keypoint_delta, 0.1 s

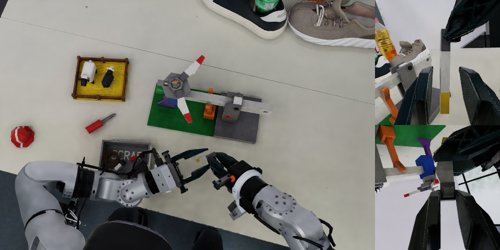R 53 763 164, -57 53 63, -82 -29 -50, 15. L 39 801 173, 91 -15 39, 41 23 -88, 27. Camera 947, 0 96 29, 100 0 0

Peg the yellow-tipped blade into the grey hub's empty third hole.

R500500500489496493513504508 L500501502488492525510504477
